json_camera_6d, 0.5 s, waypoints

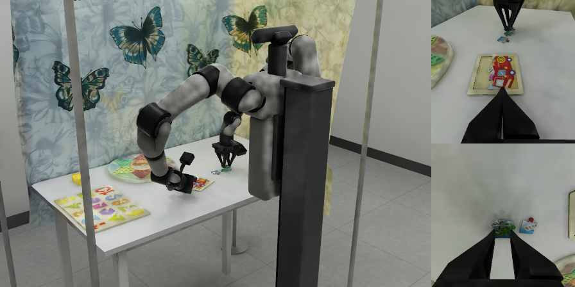R 44 85 2082, 0 94 34, -82 20 -54, 27. L -91 159 1906, 41 25 88, 87 20 -46, 0. Camera 818, 0 -94 -34
{"right": {"position": [0.044, 0.085, 2.082], "rotation": [0.574, 0.283, -0.769, -0.819, 0.197, -0.539], "gripper": 0.027}, "left": {"position": [-0.091, 0.159, 1.906], "rotation": [0.290, -0.948, 0.131, 0.866, 0.201, -0.458], "gripper": 0.000}}

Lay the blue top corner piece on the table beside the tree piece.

{"right": {"position": [0.075, 0.082, 2.110], "rotation": [0.498, 0.297, -0.815, -0.867, 0.169, -0.469], "gripper": 0.022}, "left": {"position": [-0.090, 0.178, 1.900], "rotation": [0.295, -0.939, 0.179, 0.862, 0.180, -0.473], "gripper": 0.000}}
